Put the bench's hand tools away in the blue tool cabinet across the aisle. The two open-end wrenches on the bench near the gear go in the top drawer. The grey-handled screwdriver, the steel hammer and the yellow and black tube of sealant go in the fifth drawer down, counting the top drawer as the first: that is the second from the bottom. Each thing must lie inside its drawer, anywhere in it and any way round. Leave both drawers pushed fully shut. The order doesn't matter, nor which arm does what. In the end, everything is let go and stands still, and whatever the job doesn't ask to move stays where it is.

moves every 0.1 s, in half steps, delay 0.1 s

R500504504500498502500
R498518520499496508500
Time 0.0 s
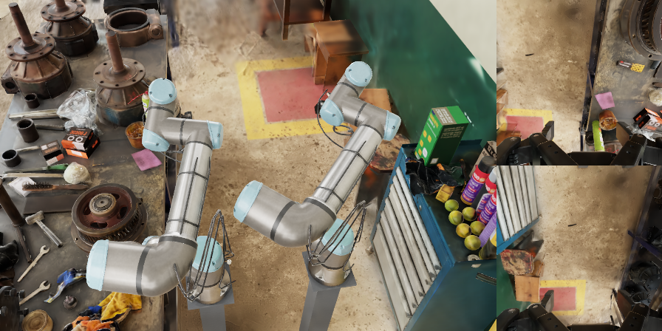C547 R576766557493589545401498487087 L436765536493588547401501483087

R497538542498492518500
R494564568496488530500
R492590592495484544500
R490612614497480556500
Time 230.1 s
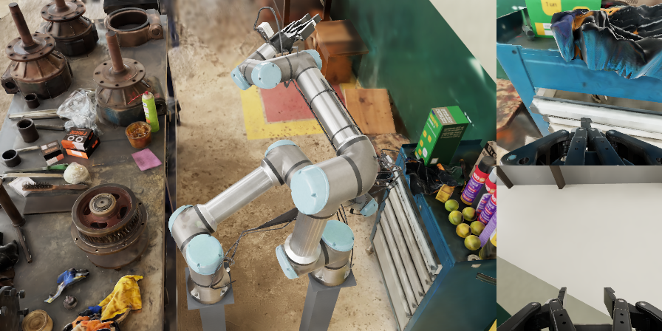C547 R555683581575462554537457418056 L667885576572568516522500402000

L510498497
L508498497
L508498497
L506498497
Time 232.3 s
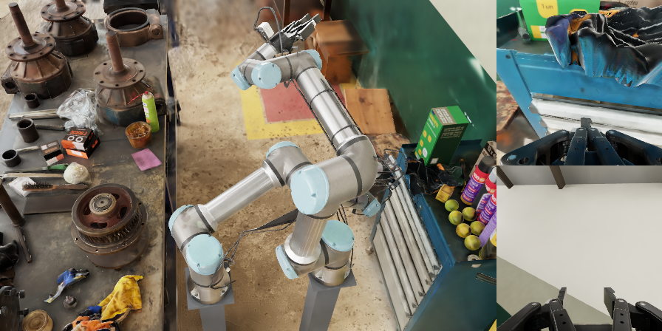C547 R555683581575462554537457418056 L670884576572567516522500402000

L506500501
L504500500
L504500500
L504500500
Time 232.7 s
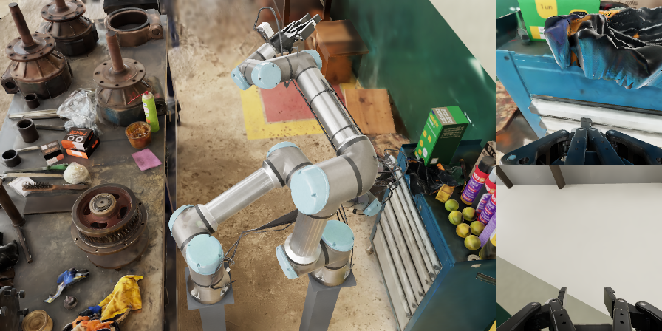C547 R555683581575462554537457418056 L670884576572567516522500402000

L504500500
L506500501
L506500501
L504500500
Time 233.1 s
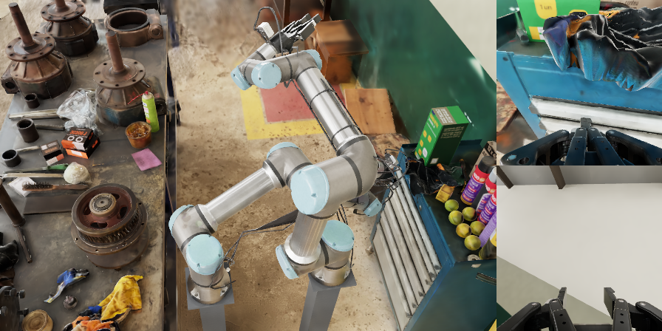C547 R555683581575462554537457418056 L671884576572567516522500402000

L500500500
hold
L490498497
L480494496
L473492493
L465490494
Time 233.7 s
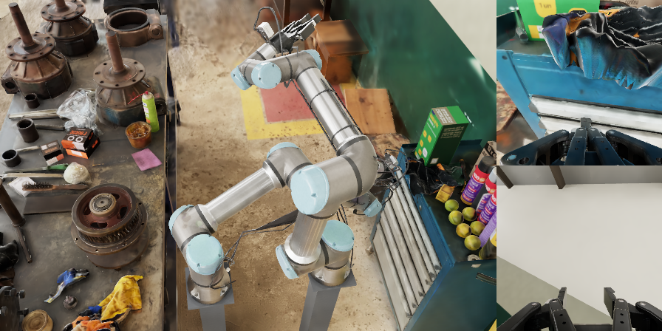C547 R555683581575462554537457418056 L670885575572568516522500402000

L470492496
L476494499
L465480504500500500540
L453466508500500500540
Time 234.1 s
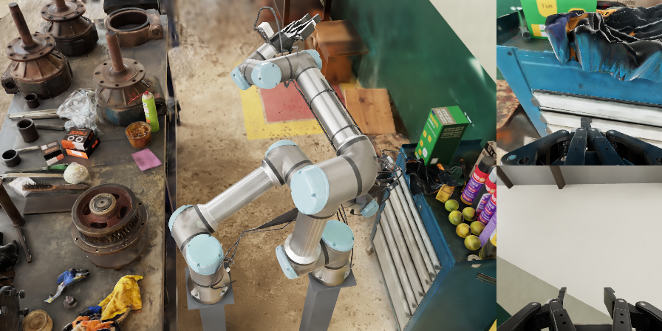C547 R555683581575462554537457418056 L667884575572568516522500402000

L422440512500500500540
L393416517500500500540
L370398520500500500540
L356388522500500498540
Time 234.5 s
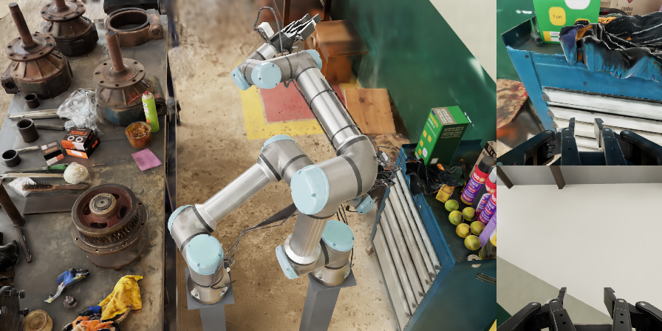C547 R555683581575462554537457418056 L658877576572568516522500402040

L385410518500500498540
L383410518500500498540
L381408517500500500534
L389414516500500500519
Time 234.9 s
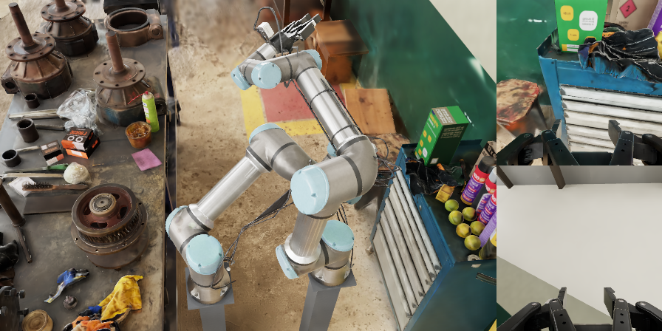C547 R555683581575462554537457418056 L643866578572567516522499402079

L398422513500500500508
L426444509500500500507
L451464506
L471480504
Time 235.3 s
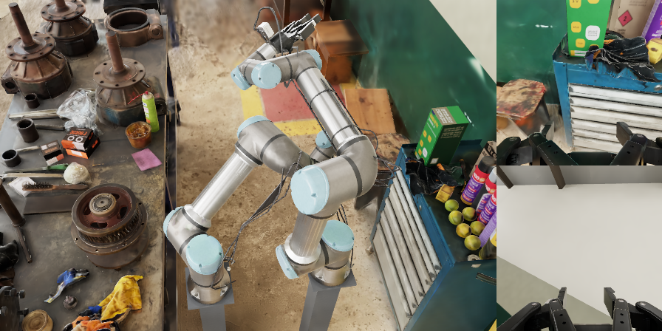C547 R555683581575462554537457418056 L632857580572567516522499402088

L484490502
L490494503
L494496501
hold
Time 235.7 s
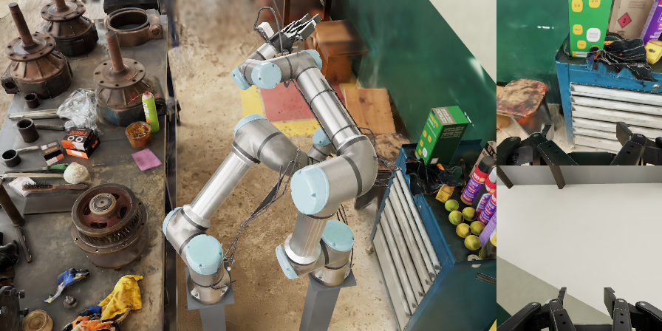C547 R555683581575462554537457418056 L630856580572567516522499402087

hold
hold
hold
hold
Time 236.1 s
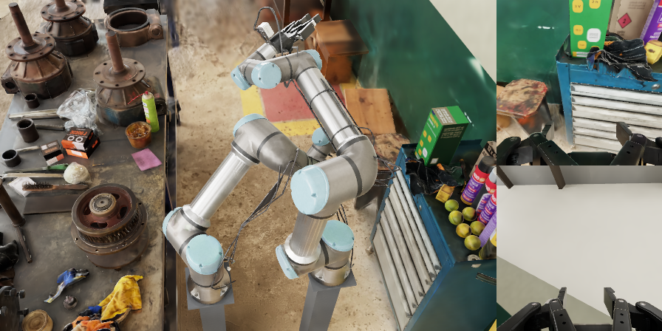C547 R555683581575462554537457418056 L630855580572567516522499402087

hold
hold
hold
hold
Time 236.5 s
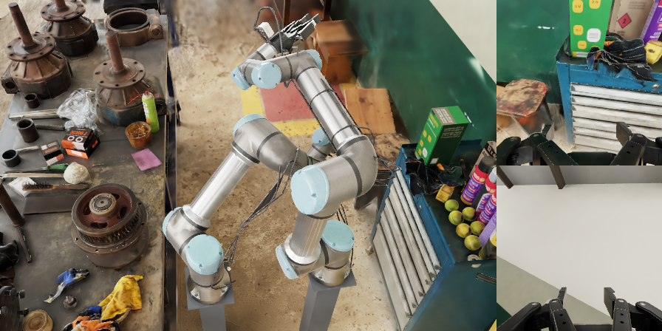C547 R555683581575462554537457418056 L630855580572567516522500402087

hold
hold
hold
hold
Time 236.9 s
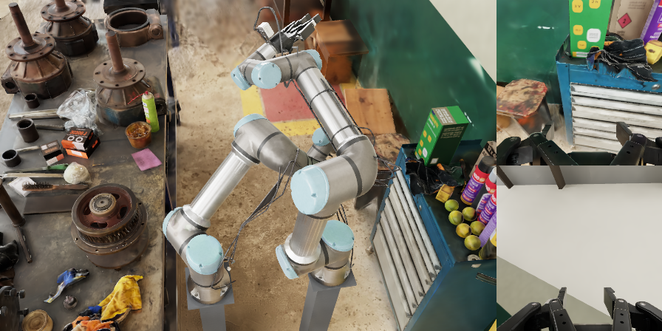C547 R555683581575462554537457418056 L630856580572567516522499402087

hold
hold
hold
hold
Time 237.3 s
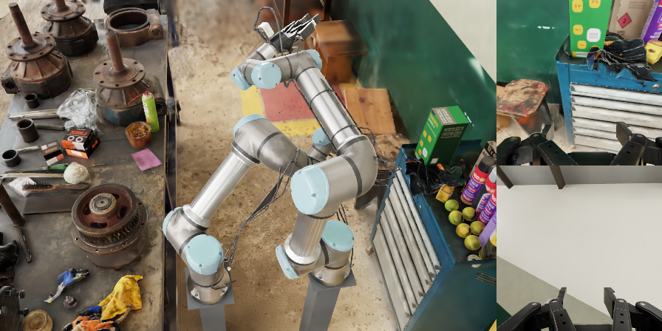C547 R555683581575462554537457418056 L630856580572567516522499402087

done
